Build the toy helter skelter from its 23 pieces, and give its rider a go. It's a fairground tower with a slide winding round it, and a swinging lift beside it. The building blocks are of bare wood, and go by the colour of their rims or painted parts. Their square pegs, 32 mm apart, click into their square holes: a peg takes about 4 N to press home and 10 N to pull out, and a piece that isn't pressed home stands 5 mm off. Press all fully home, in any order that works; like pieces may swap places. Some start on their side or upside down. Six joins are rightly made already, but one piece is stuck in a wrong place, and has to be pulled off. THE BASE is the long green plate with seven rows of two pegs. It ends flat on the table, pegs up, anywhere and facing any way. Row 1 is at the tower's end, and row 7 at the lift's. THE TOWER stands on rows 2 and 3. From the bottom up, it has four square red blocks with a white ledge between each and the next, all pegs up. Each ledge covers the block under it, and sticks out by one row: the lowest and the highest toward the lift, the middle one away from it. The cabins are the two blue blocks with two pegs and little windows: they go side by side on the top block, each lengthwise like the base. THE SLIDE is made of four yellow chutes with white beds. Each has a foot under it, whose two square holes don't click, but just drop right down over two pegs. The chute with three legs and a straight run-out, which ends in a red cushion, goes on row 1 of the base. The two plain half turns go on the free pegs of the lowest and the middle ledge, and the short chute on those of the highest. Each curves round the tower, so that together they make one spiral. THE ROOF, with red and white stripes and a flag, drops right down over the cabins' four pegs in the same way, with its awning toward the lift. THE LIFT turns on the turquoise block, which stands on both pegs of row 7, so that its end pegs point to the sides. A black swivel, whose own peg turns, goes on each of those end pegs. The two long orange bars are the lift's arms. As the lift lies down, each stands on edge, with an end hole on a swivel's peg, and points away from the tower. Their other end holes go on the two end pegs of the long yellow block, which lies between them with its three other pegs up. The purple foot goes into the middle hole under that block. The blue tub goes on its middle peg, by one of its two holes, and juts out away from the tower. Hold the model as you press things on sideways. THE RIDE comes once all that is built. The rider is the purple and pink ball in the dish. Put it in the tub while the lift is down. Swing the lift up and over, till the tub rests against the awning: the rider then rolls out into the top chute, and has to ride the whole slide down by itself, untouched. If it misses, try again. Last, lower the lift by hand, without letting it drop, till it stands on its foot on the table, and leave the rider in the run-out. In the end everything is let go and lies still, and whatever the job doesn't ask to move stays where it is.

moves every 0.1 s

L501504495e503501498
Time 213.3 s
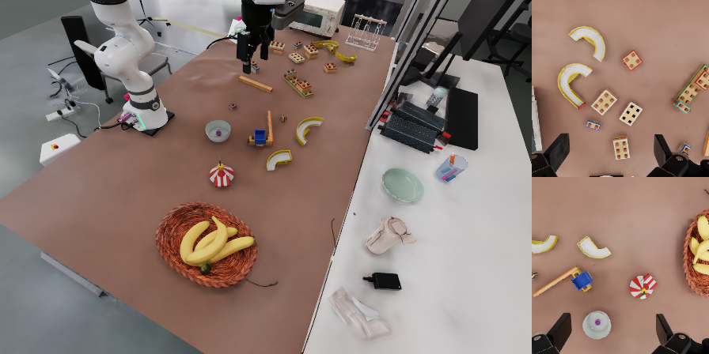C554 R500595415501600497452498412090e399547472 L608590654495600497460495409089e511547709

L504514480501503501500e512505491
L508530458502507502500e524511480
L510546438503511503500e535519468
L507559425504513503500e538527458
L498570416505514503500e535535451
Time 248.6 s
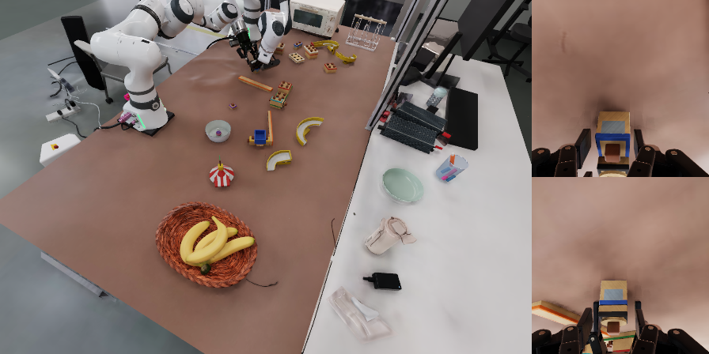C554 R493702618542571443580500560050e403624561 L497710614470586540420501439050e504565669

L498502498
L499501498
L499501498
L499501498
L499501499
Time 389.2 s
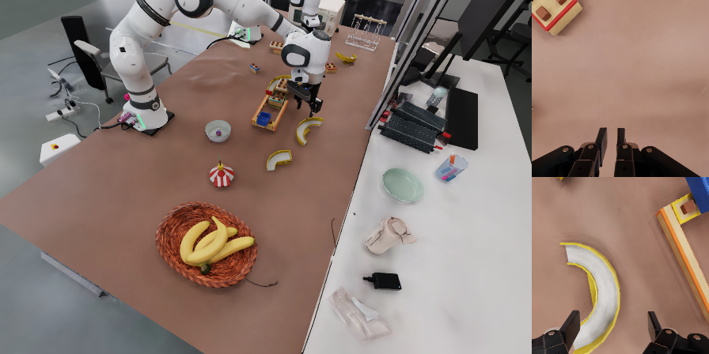C554 R560688485500600500430500572075e445583499 L571688631502600499451500413015e499549692

L518500533500507500500
L511499522500504501500
L509499519500505500500
L512501524501508500500
L515500528500506500500
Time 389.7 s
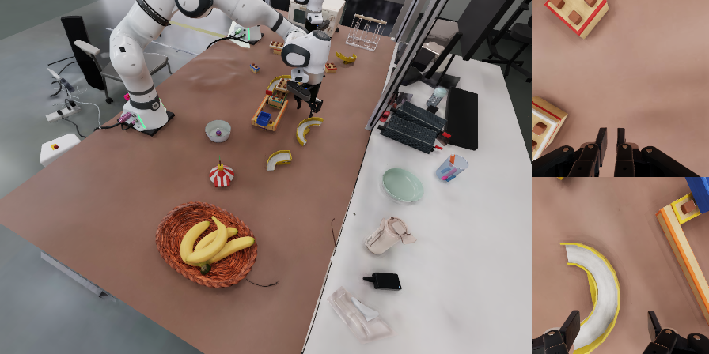C554 R560688485500600500430500572075e445583499 L579688644501600499442500419015e502548697

L515499528499507500500
L514500527500509500500
L510501520501506500500
L509499518500506500500
L509500518500509501500
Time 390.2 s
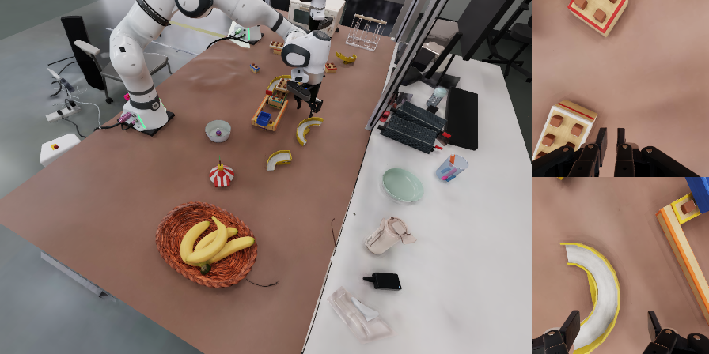C554 R560688485500600500430500572075e445583499 L585688655501600499431500427015e505547701

L513501526500510501500
L512500524500510501500
L508500517501510500500
L508500517501510500500
L505500511500506500500
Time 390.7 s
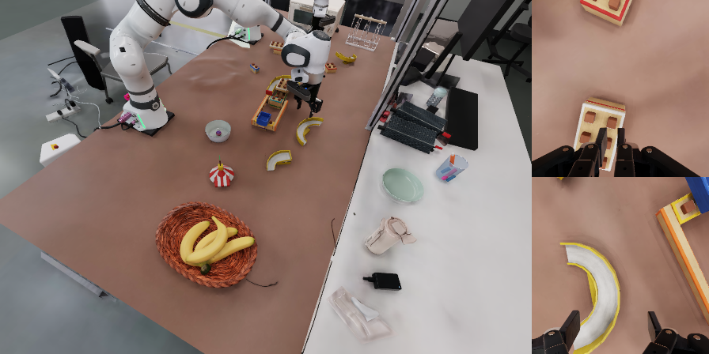C554 R560688485500600500430500572075e445583499 L591688666501600500420501440015e507547703

L504500510500506501500
L504501509500508501500
L504501509500505501500
L503502506500505500500
L502502504500506500500
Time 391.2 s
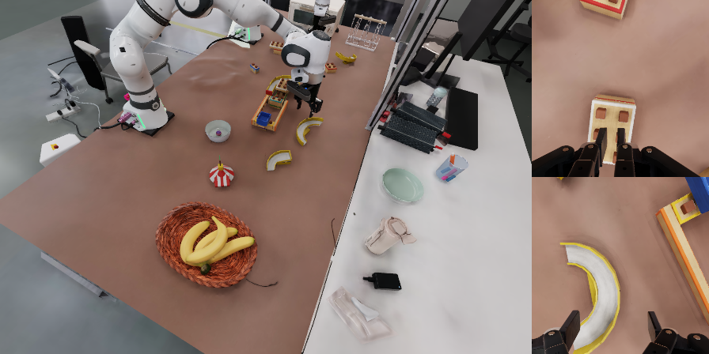C554 R560688485500600500430500572075e445583499 L593688669501600499414500449015e507547704

L503503507500506500500
L502502505500504501500
L500504501500505501500
L500507500501507500500
L500508501501506500500
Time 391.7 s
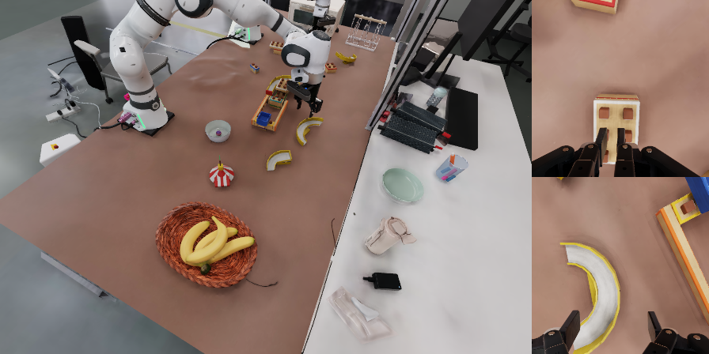C554 R560688485500600500430500572075e445583499 L594690671500600500409500458015e508548701

L500504501
hold
hold
hold
hold
L499500500499500501540
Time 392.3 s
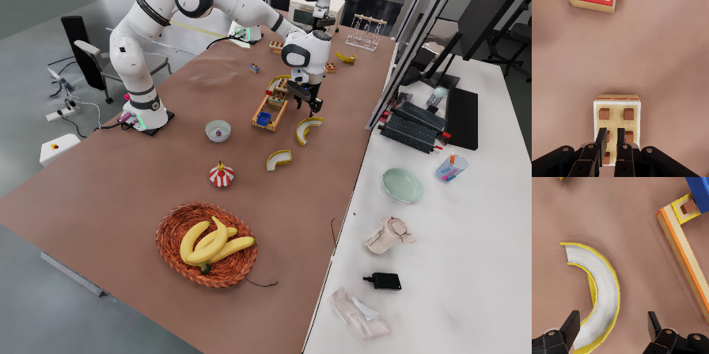C554 R560688485500600500430500572075e445583499 L594691671500600500408500460016e508549700

L499500500500500501540
L500500500500500500540
L500500499500500500540
L499515500500500500540
L498527500500501500535
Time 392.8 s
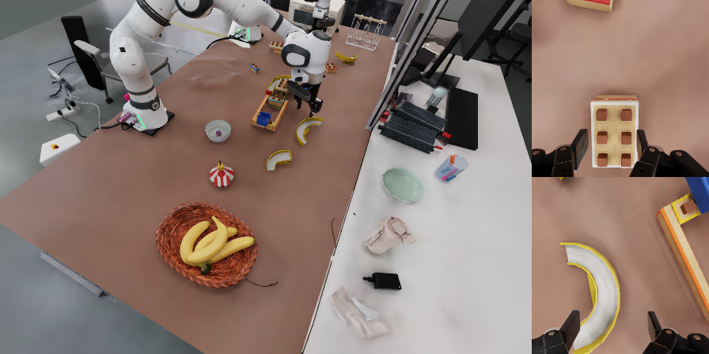C554 R560688485500600500430500572075e445583499 L593694671499600500408499460061e509549698

L499532500501501500526
L500517498500500500516
L502509498499500500506
L502511501
L500515500
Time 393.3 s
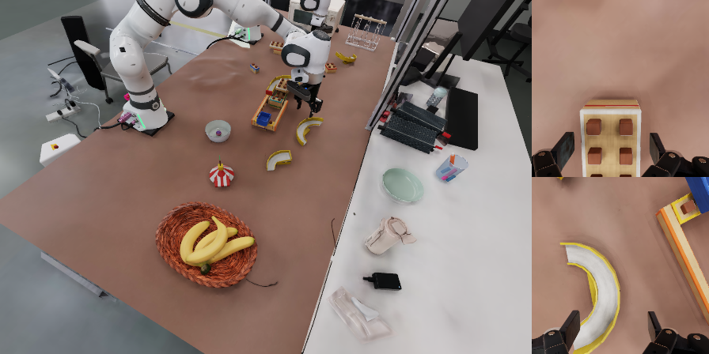C554 R560688485500600500430500572075e445583499 L592704671499600500408499461081e513554689

L501513499
L502508499
L502508501
L501509501
L501509499
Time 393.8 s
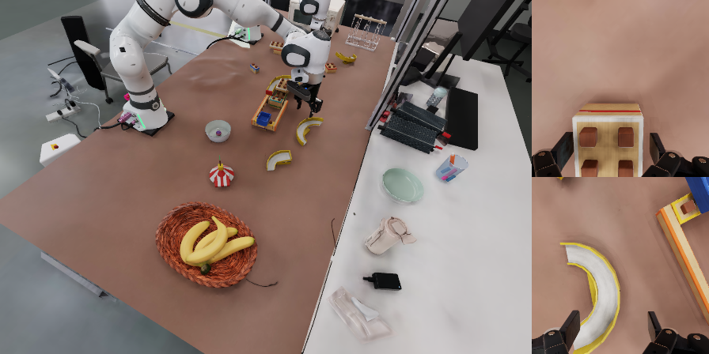C554 R560688485500600500430500572075e445583499 L592708671499600500408500461081e515557685

L502508499
L502504500
L501502501
hold
hold
hold
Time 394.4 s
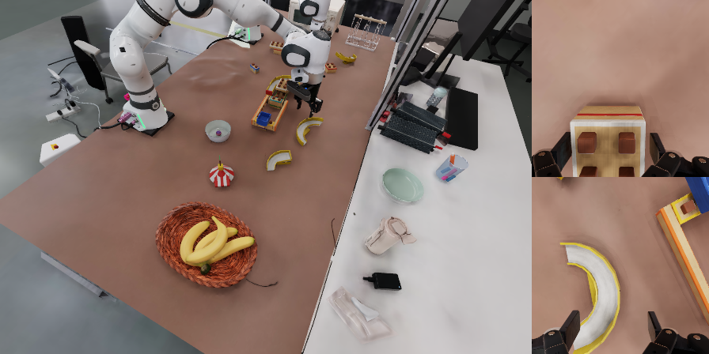C554 R560688485500600500430500572075e445583499 L593710671499600500408500461081e516558684

L501500500500500500460
L500500500500500500460
L500500500500500500460
L500500500500500500460
L500500500500500500460
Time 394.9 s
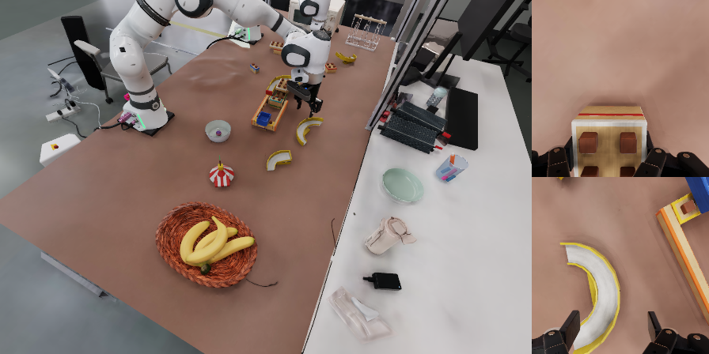C554 R560688485500600500430500572075e445583499 L593710671500600500408500461065e515557685

L500500500500500500460
L495481490500501500460
L490462481500502500490
L484460472500503500490
L484475476500504501490
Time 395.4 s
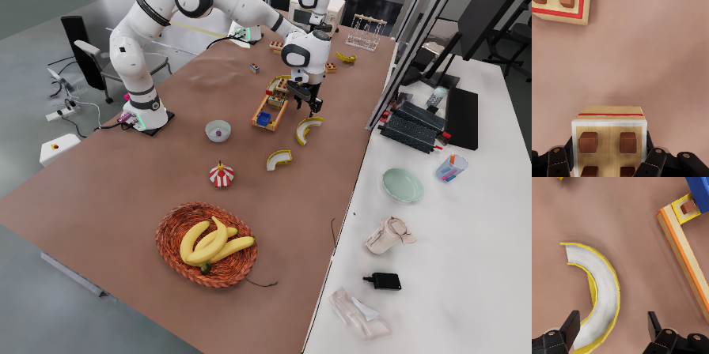C554 R560688485500600500430500572075e445583499 L589697662500600499406499465065e509551692

L486486477501504500490
L491489483
L491486482500503500490
L489486480501504500490
L484483469501504500490
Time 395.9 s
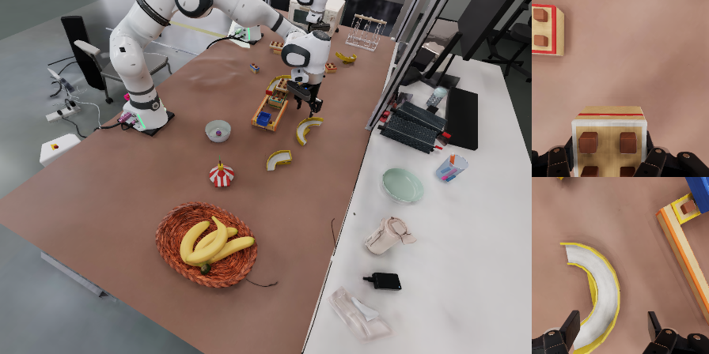C554 R560688485500600500430500572075e445583499 L583691650500600499404500472065e505549696

L490489481
L492492484500503500490
L488491478500504500490
L483487468500505500490
L490492480
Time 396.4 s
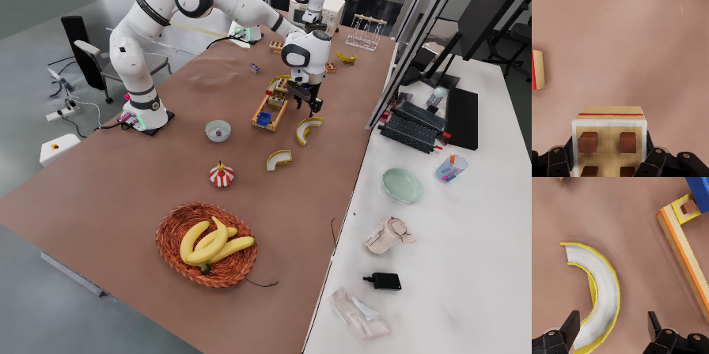C554 R560688485500600500430500572075e445583499 L576686637500600499402500478065e502548696

L492495482501502500490
L488496477500503500490
L483494466500505500490
L490497478
L492499481501502500490
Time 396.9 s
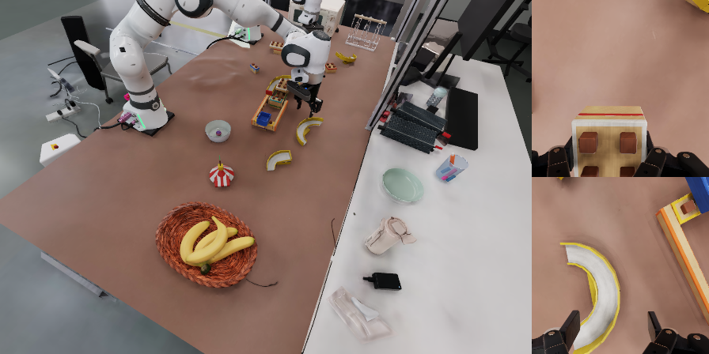C554 R560688485500600500430500572075e445583499 L571684625500600499401500484065e500549692

L488499476501503500490
L482499466500504500490
L490500478
L492499481500502500490
L489498476501504501490
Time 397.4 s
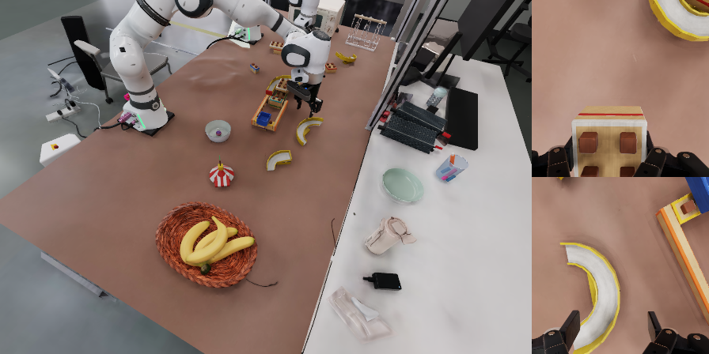C554 R560688485500600500430500572075e445583499 L564684613500600499400500490065e498551687

L483499465501505501490
L490501477
L491500480500503500490
L488497476500504500490
L483498466500504500490
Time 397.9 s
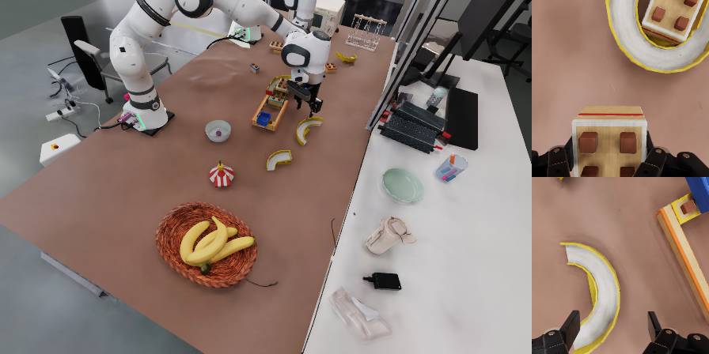C554 R560688485500600500430500572075e445583499 L558684600499600499400499498065e496554681

L491501479
L493500482500503500490
L489498477500505500490
L486498473500504500490
L487501473501504500490
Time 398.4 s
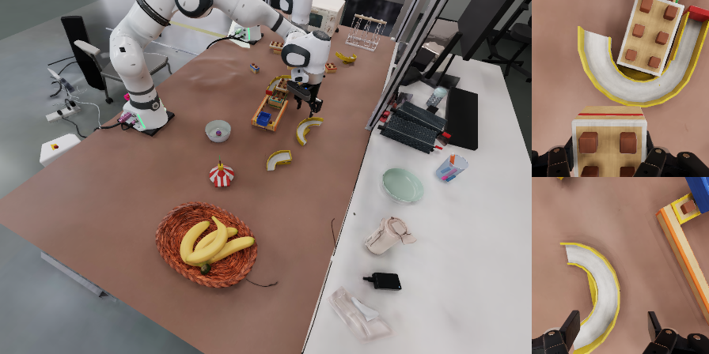C554 R560688485500600500430500572075e445583499 L551684586500600499400500506065e493559673

L488500473500506500490
L486498470500507500490
L487500472500507500490
L491500477501507500490
L491499478500507501490
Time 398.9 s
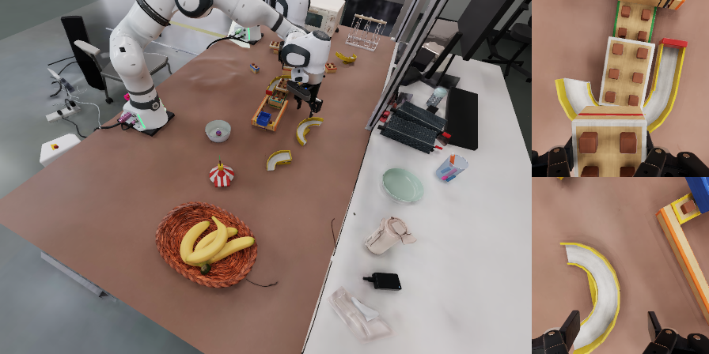C554 R560688485500600500430500572075e445583499 L544685572500600499402500519065e492564666

L491500479500508500490
L492501482500508500490
L494501485501507500490
L496501488501505500490
L499500493
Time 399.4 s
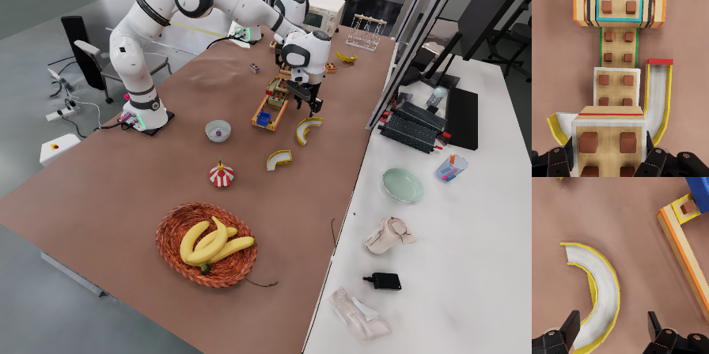C554 R560688485500600500430500572075e445583499 L540686564499600499405500530065e492569662

L498501495500502500490
L499502495500502500490
L498503494500502500490
L499503496
L500503498
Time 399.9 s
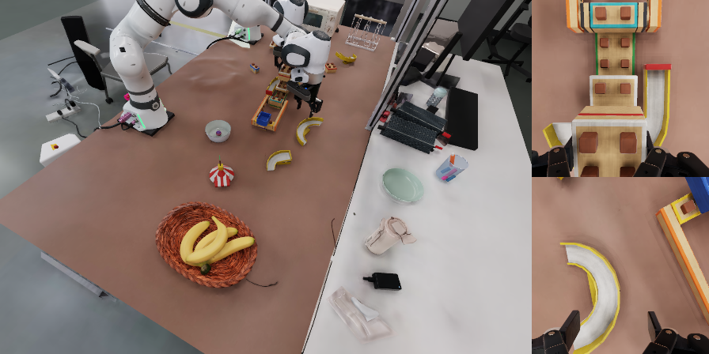C554 R560688485500600500430500572075e445583499 L539687562499600500406499533065e492570660

L502504499
L501506499
L500503499
hold
L501498500
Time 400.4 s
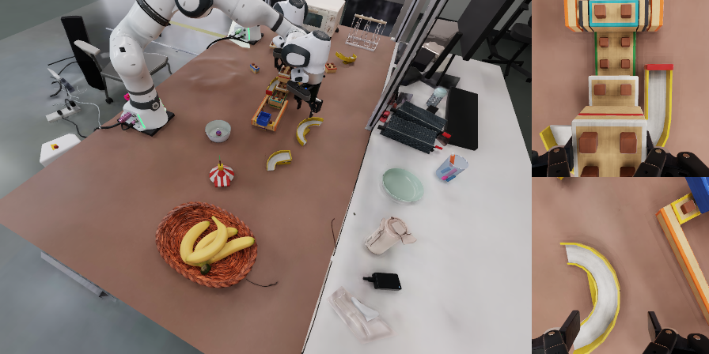C554 R560688485500600500430500572075e445583499 L539689562499600499406499533065e492571660

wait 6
L500501500
L499503499500501499490
L499505499
L499505499
L501505499
L500504499
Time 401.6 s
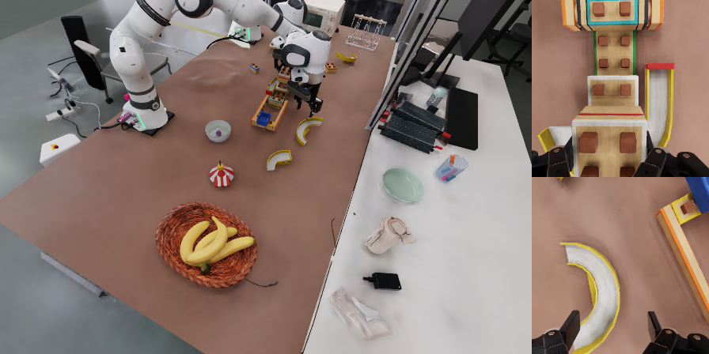C554 R560688485500600500430500572075e445583499 L539690562500600500406500534065e492572659

L500505498
L500505498
L500505498
L500507499
L500510500
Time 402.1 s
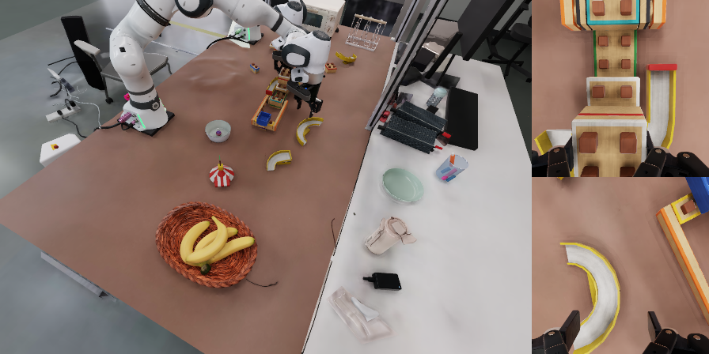C554 R560688485500600500430500572075e445583499 L539692562500600500406501534065e492572659

L499510501
L499511501
L499513502
L499515502
L499517503
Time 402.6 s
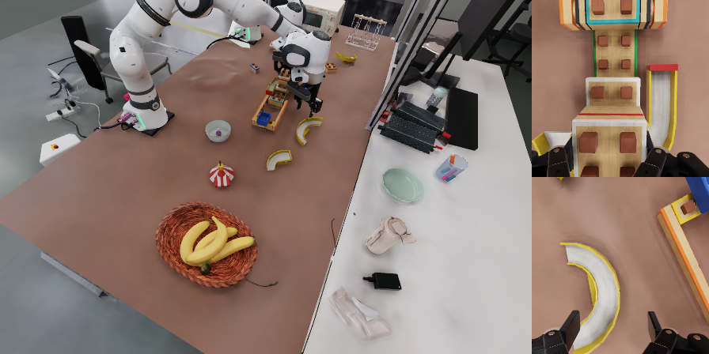C554 R560688485500600500430500572075e445583499 L539693562500600499406501534065e492573658

L499516503
L499512503
L499506501
L500500500
hold
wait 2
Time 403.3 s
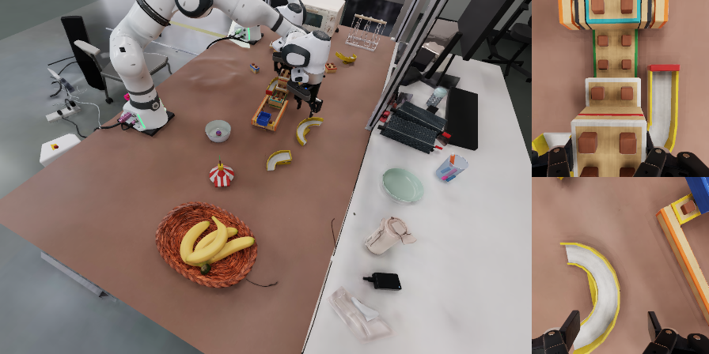C554 R560688485500600500430500572075e445583499 L540694562500600499406501534065e492573658

hold
R499513501500501501460
R498523502500501501460
R499528502500501500460
R502514502501501499460
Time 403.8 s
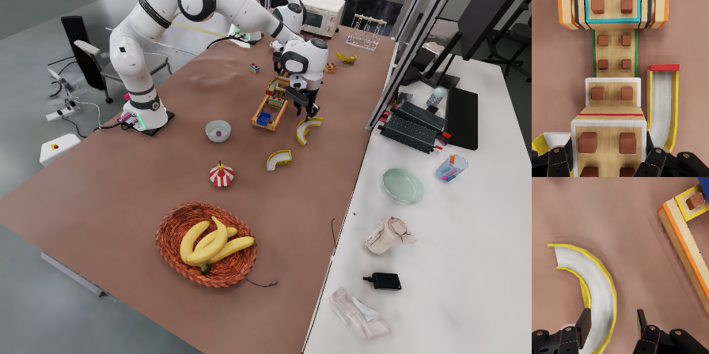C554 R559695485499600499431500572053e446586500 L540694562500600499406500534065e492573658

R501508501501500500469
R501509501501500500478
R500514500501500500487
R502512500
R501508500
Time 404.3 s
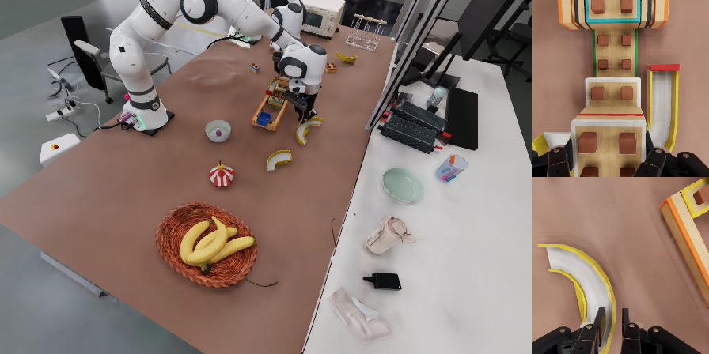C554 R559700485499600500431499573021e448588500 L540694562500600499406500534065e492573658

R501507501
R502508501
R502508500
R502506500
R501503500
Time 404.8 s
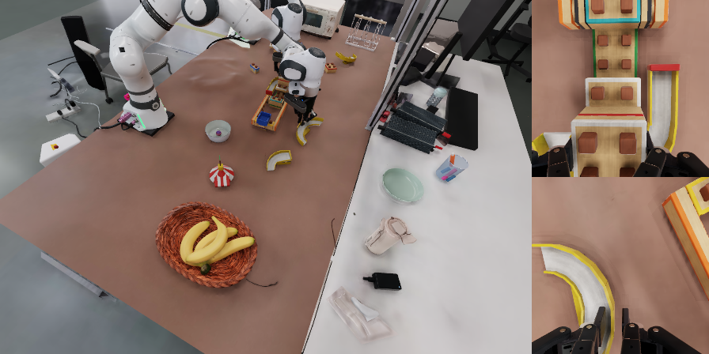C554 R559703485499600500431499573021e448590500 L540694562500600499406500534065e492573658

R502501501
R501501500
hold
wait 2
R501500501500500500479
R501500500500500500479
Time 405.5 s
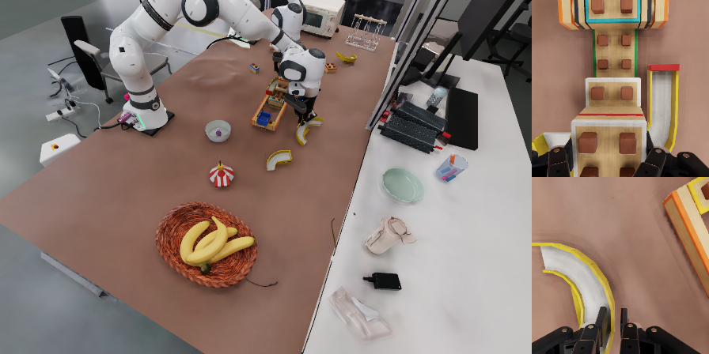C554 R559704486499600501431499572014e448590500 L540694562500600499406500534065e492573658

R501500500500500500482
R500500500500500500491
hold
hold
R498485504500498500500 L500500500500500500517
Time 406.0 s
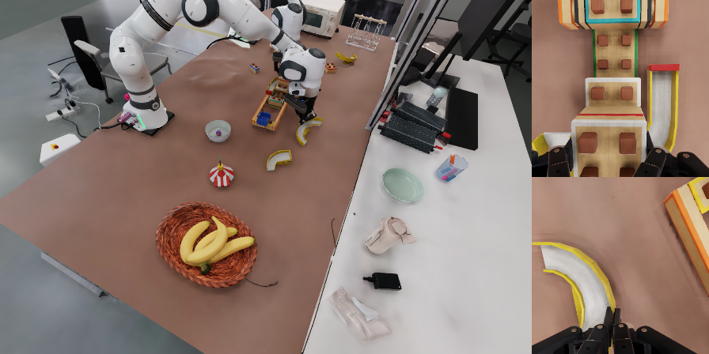C554 R560703486499600501431499572003e448589500 L540694562500600499406500534065e492573658

R496471507500495500497 L500500500500500500517
R493464508499495500497 L500500500500500500517
R489469510499490500497 L501499499500499500511
R488476514499484500497 L502498498
R491484511500489500497
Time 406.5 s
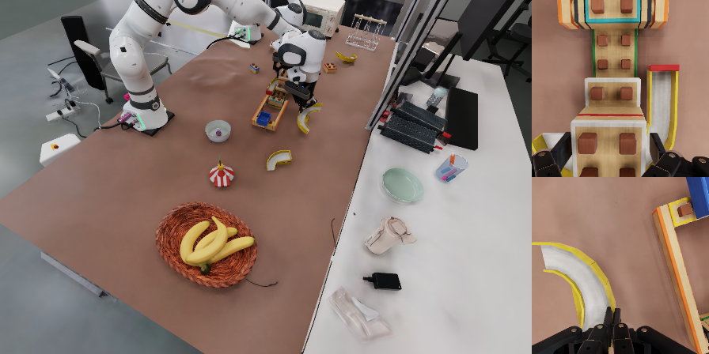C554 R556688492500600501419500559003e442580501 L539694562500600500406500533081e492573658

R492484509500492500497 L500485501
R491487509499489500497 L500471502
R490482515499487500497 L500459504
R493487510500493500497 L500475504
R492490509500493501497 L501489516501498500500
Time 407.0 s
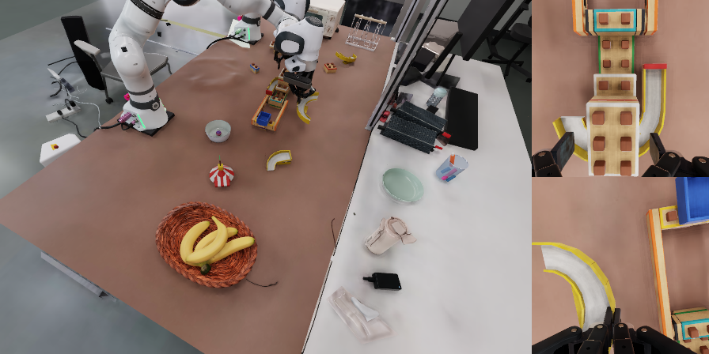C554 R553681498500600500410500544003e438574502 L540682563499600500406499533081e492567664

R490491512500489500497 L501494528501495501500
R488484520500487500497 L502486535500494501500
R486486519499488500497 L502489536500493502500
R487492515499488500497 L502500536501491502500
R487495517500488500497 L502506536501490502500
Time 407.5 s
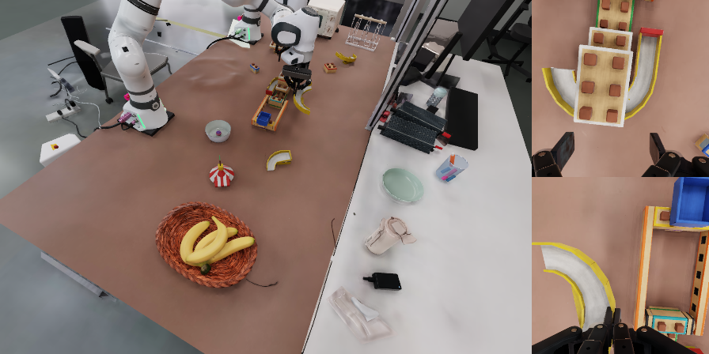C554 R547676507499600500402499522003e433569503 L541679581496600501402495520081e493559674

R492495511500493500497 L501501522500494501500
R492497509499493500497 L500500522500494502500
R491500512499489500497 L501502528501492502500
R488499519500487499497 L502504539502490503500
R493497511500493499497 L501500524500494502500
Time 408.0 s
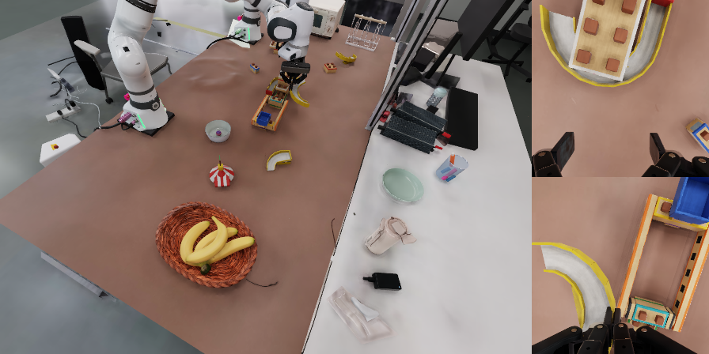C554 R543675514499600500400499505003e430567504 L541680594491600502401491506081e494554682

R493499506500493500497 L500501522501495501500
R493500509499489500497 L501504527502492501500
R490500516500488500497 L502504538502490502500
R493498510500493500497 L502500524500494502500
R494499506500493500497 L501501522501494502500
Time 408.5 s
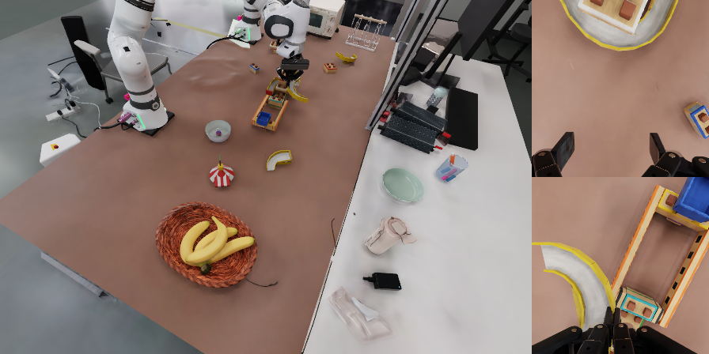C554 R539675520499600500401499488003e428565504 L542681608487599503401487492081e496549691

R493499507499489500497 L502504527502492502500
R490499514499487500497 L502504538502491502500
R494499508500493499497 L501500525501494501500
R495499505500493499497 L500501522501494501500
R494500506500489500497 L502504527503492502500
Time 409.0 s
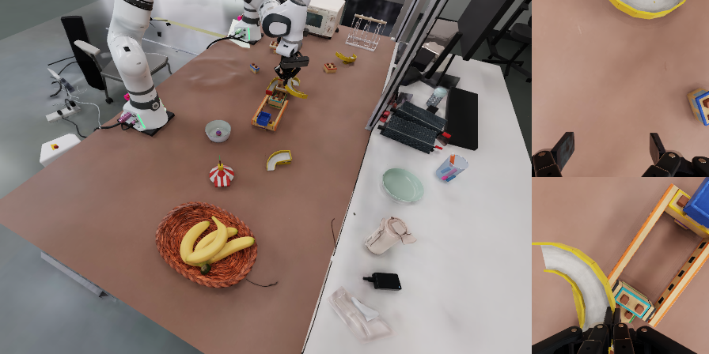C554 R536675525500600500405500470003e427564505 L543683622483598505404485478081e498547699

R492499513500487500497 L503504539503491503500
R495499507500493500497 L502499525501494502500
R495499504500493500497 L500500522501494501500
R495499506499489500497 L500504527503491501500
R493499511499487500497 L502504536503490502500
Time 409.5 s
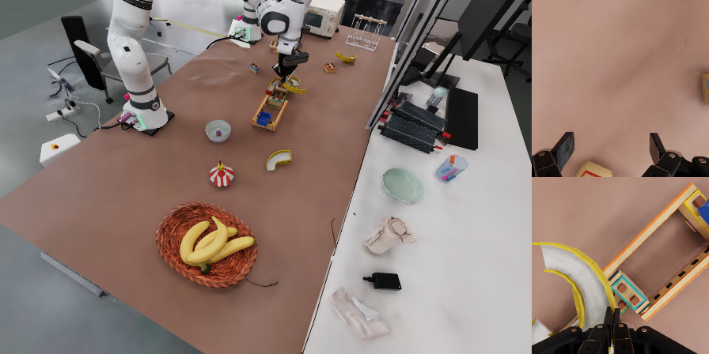C554 R534675530499600500412499452003e425563505 L543685638479598506409482463081e501545708

R492499511500486500497 L503501535503490503500
R492499509500485500497 L502502535504489503500
R494499505500489499497 L501503526503491502500
R495500507500487499497 L501502525503490502500
R494501509500482500497 L501502528505487503500
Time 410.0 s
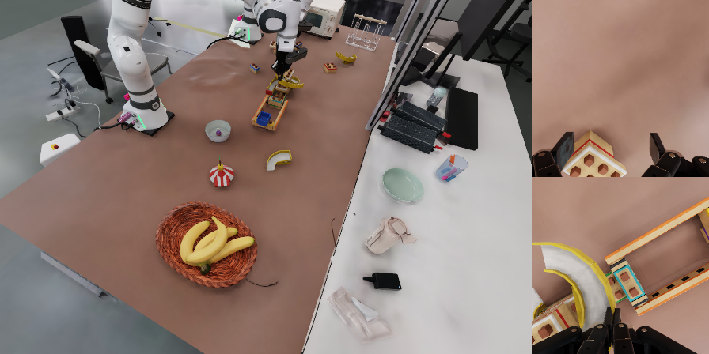C554 R531675534500600500425500433003e424562505 L544686652473596507418481447081e502544717

R494502511500481500497 L502503533506486503500
R495502509499482500497 L502502529506486503500
R497504507500482500497 L500502525506486503500
R497505508500483500497 L501502523507487503500
R500508507500491500497 L501502521507487503500
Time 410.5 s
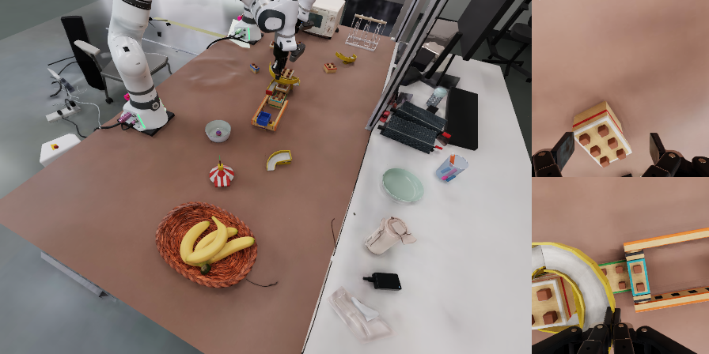C554 R528677540499600500452500412003e425562506 L545687666465593509436483425081e503544721

R502509506 L500502519507487503500
R502506503 L501501510504492502500
R502505503 L500501508504492502500
R501505503 L500502509506490502500
R501506503 L500502509505492502500
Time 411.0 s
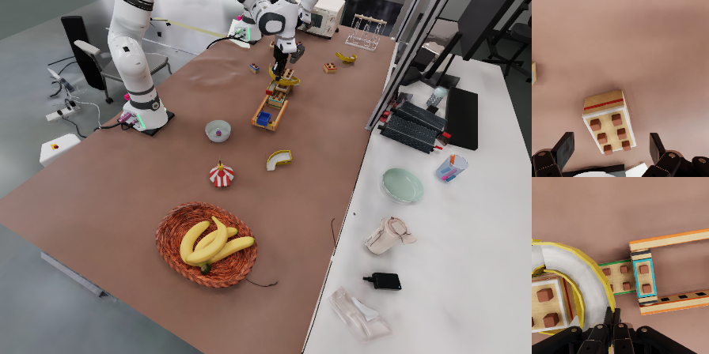C554 R529681542499600500454499411003e426564507 L545689674459590512453490412081e504545719

R501503501 L500501506504493502500
L499501506504492502500
R500498500 L500502508505492502500
L500501504503495501500
L499502502504494501500
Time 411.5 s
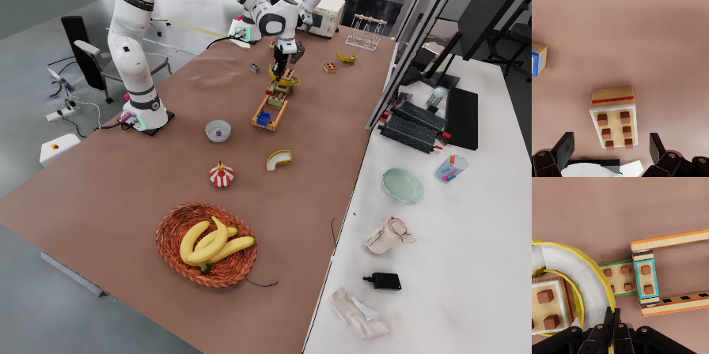C554 R529681542499600500454499411003e427565507 L545689677455588513465495407081e505545716

L497504501505491502500
L497506502505491502500
L499503500503496501500
hold
hold
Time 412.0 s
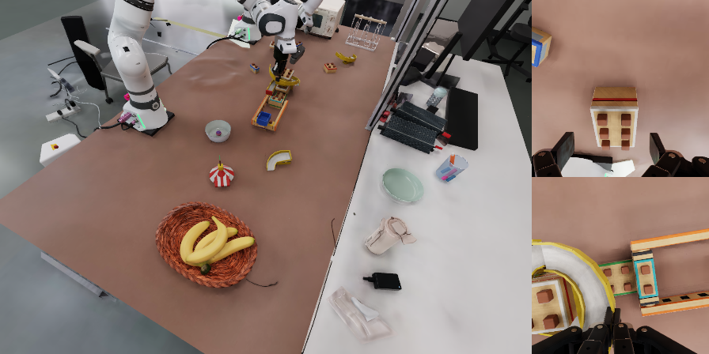C554 R529681542499600500454499411003e427565507 L544691677452587513473500404081e505545712

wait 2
R502501501
R504503504
R505504505
R506505506
R503504503
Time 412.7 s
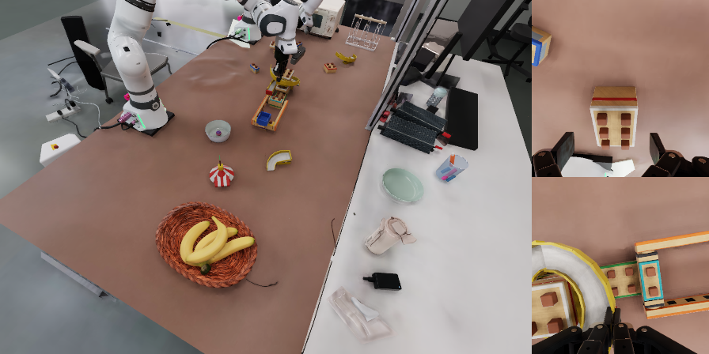C554 R530683544500600499454499411003e428566508 L544691677452587513473500404081e505545712

R502502502
R500502501
R501502501
R501504501
R501505501
R501505501
